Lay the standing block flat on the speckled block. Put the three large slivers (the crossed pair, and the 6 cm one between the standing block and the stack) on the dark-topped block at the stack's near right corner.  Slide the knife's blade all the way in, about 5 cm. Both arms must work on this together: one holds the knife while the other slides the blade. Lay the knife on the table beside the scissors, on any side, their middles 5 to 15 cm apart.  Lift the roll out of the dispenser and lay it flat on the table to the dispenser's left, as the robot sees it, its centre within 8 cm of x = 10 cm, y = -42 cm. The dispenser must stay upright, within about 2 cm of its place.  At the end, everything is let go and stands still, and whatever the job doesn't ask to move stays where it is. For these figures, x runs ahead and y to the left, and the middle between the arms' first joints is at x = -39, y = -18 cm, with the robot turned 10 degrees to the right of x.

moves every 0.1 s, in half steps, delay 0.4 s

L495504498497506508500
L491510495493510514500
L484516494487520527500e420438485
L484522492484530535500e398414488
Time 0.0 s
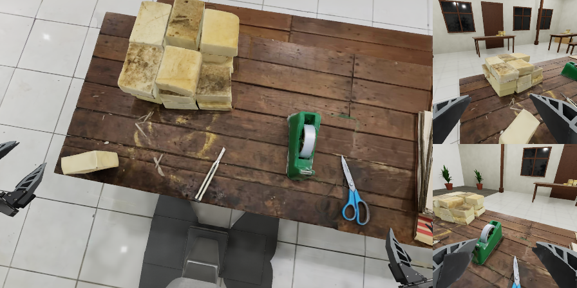C577 R599625234479526594597497522079e552635131 L402626272554526580583501444079e411638162

L488532492479538537500
L494534496475542534500
L506538500474546532500e404402546
L518542501475548528500e413396556
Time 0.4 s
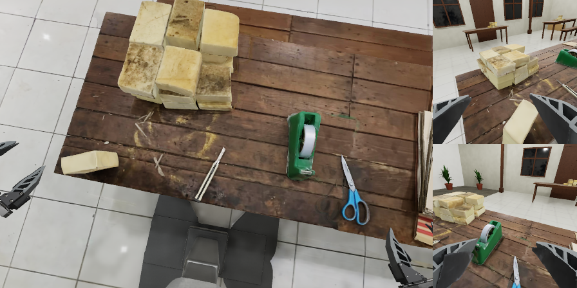C577 R599625234479526594597497522079e552635131 L401627272557535574578507437079e404633161

L527552497474548521500
L533554497475546517500
L529546497480534510500e463438563
L524534496485524506500e473442546
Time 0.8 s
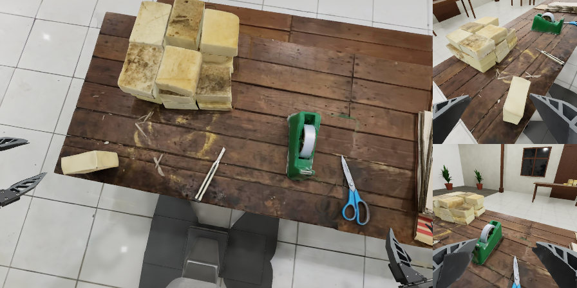C577 R599625234479526594597497522079e552635131 L401634271564562545548512413079e382614169

L508522494491512504500
L502506499
hold
hold
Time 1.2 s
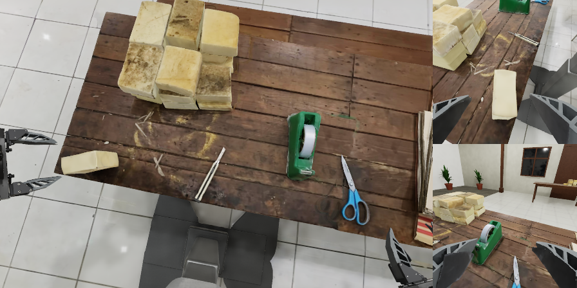C577 R599625234479526594597497522079e552635131 L407643271566573516521503402079e372600181

hold
L507514501499498498500
L513528501
L524552501497494499500
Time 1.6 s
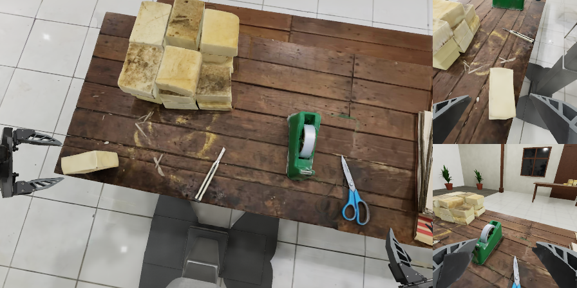C577 R599625234479526594597497522079e552635131 L408644271566575512517501402079e371597184

L534568503497492499500e498488496
L527558497e498488501
L519538494
L508518499500500500460
L504506498500500500460
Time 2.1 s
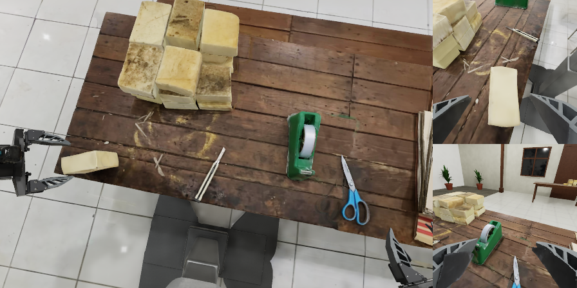C577 R599625234479526594597497522079e552635131 L411651272566574515521501402079e371597184

L500502500501500502460
L500502500501500502460
L500502500500500500460
L500502500500500500460
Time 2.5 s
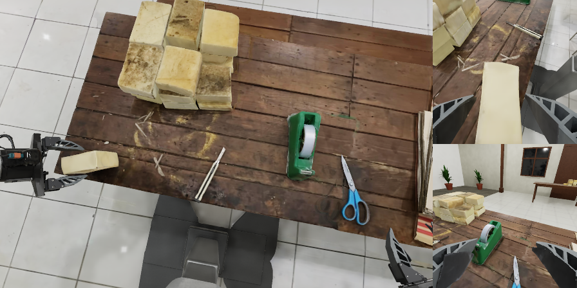C577 R599625234479526594597497522079e552635131 L414658272566574514522499402057e370596184

hold
hold
hold
hold
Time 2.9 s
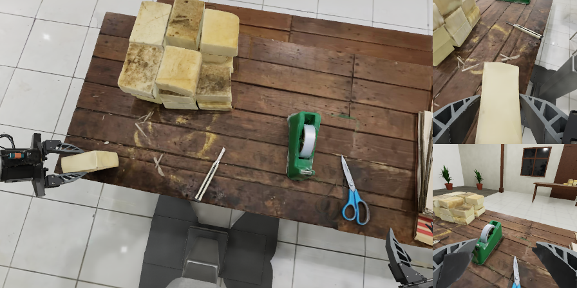C577 R599625234479526594597497522079e552635131 L414658272566574514522499402048e370596184

L499488503
L500474504
L501446513514504503490
L503424523530508505490
L509416531545512505490
L515418537552514506490
L523430545554514506490
L527442549556514505490
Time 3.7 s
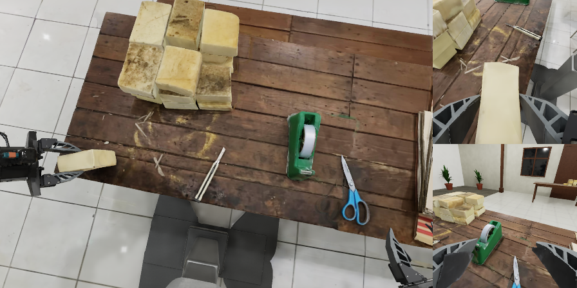C577 R599625234479526594597497522079e552635131 L414652273564575517520505402048e371596183

L531458550555514503490
L538466549555514501490
L541476548554514499490
L541482548555514497490
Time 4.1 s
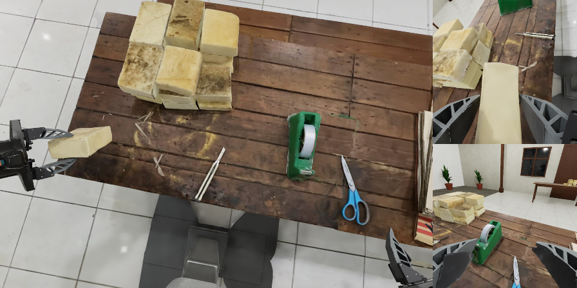C577 R599625234479526594597497522079e552635131 L417639280564568536509539409048e373600178

L542488550554514495490
L542490550552514494490
L544492553552514494490
L547490556553514491490
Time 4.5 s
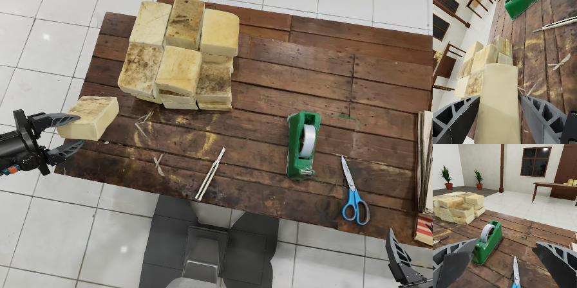C577 R599625234479526594597497522079e552635131 L424634290567552553499572431047e375605177

L552492563554516489490
L554496568553516487490
L553516571535510490490
L551530572518504490490
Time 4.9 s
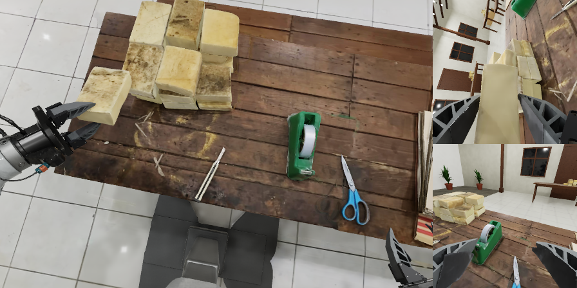C577 R599625234479526594597497522079e552635131 L433635301574529561494593463047e377613182

L531528548508500494490
L512520523504500494490e505504528
L500512511505500496490e492490516
L499512509
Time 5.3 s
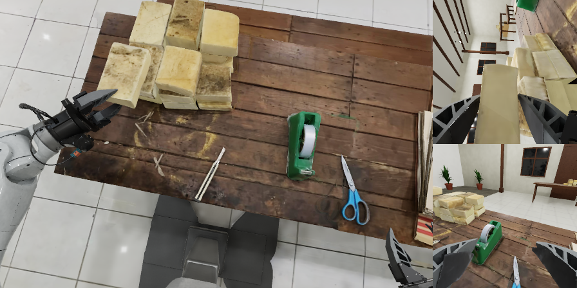C577 R599625234479526594597497522079e552635131 L443639313580508559496600491047e382625195

L499504507502498499532
L497502503500498500532
L499500503500500500527
L499500503500500500508
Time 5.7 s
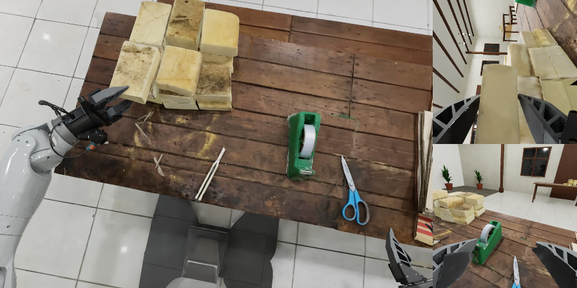C577 R599625234479526594597497522079e552635131 L446645317581504559499600494047e384628201

hold
hold
hold
hold
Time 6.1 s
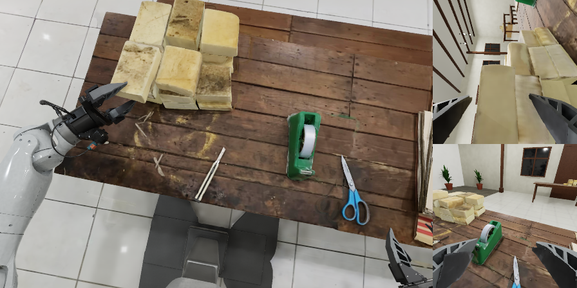C577 R599625234479526594597497522079e552635131 L446645318581504559499600495077e385628201

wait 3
L495500487
L490500472
L488502451494502511500
L489504437488504522500e449426456
L504508436479506537500e441402466
L519518436471506549500
L532514446468504548500
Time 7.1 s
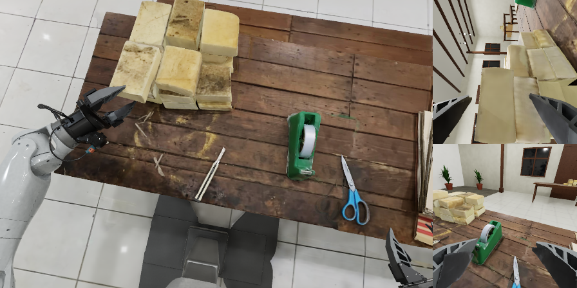C577 R599625234479526594597497522079e552635131 L445646314581506559498600494078e383626198

L538514456468502543500
L545514466469498539500
L546514475467494535500
L546514475467490531460
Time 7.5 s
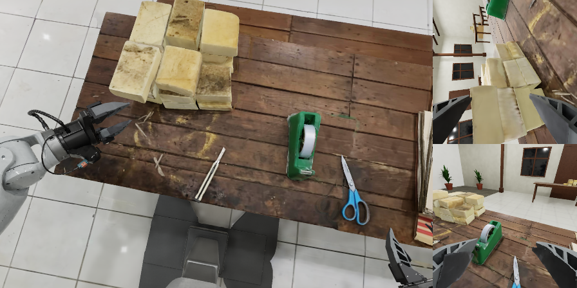C577 R599625234479526594597497522079e552635131 L445649303575538554470593476078e374610194

L542514476468486528460
L540518477467482525460
L537520478467478525471
L535520479469472519483
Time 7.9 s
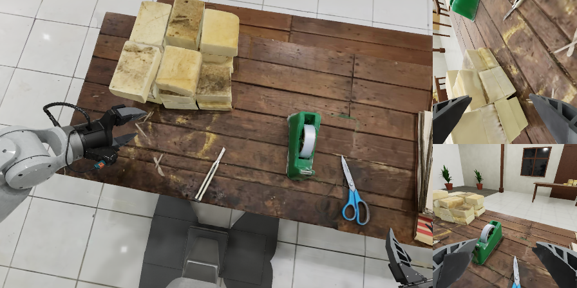C577 R599625234479526594597497522079e552635131 L452653297558569544450572453071e370595205

L537518478472468516494
L535520479472460511500
L535522479473456509500
L527526476474452506500
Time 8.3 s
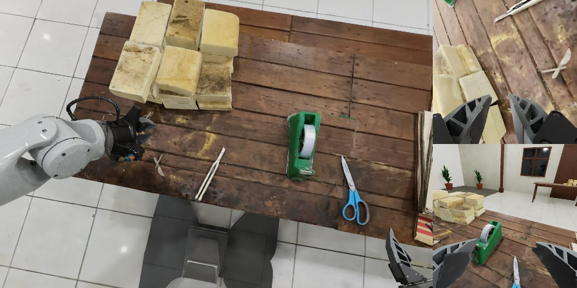C577 R599625234479526594597497522079e552635131 L460656293538586533451549428020e376572227

L521530472477448503500
L507532471478440500500
L498534468480436498500
L485532469482430494500
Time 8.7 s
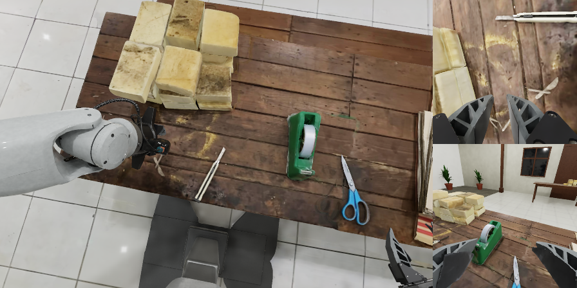C577 R599625234479526594597497522079e552635131 L466660289522595523475529408017e387564242

L476532469484426494500e485534491
L467532468486416493500
L461534469488408492500
L455536465489410494500
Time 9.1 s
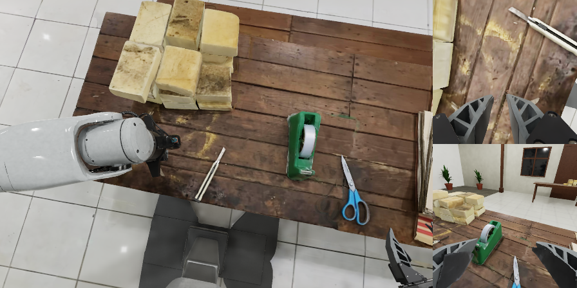C577 R599625234479526594597497522079e552635131 L466666284514598517514516402017e389571247

L458534466492422497500e490490487
L474524474497448497500e498480494
L478516483499468498500
L489508489499486498500
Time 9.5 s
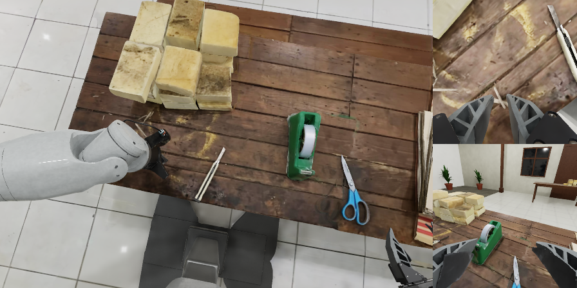C577 R599625234479526594597497522079e552635131 L460672279511598516571503430017e385577244

L495504493
L500502496
Le504494505
hold
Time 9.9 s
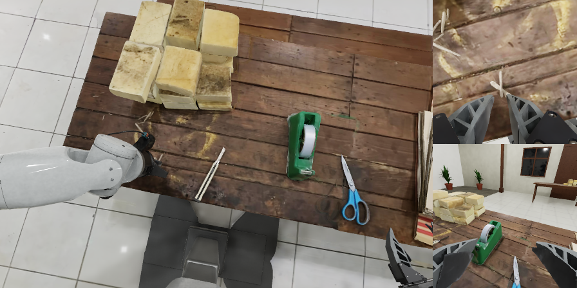C577 R599625234479526594597497522079e552635131 L455676275508598517591500459017e384576242

hold
hold
hold
hold
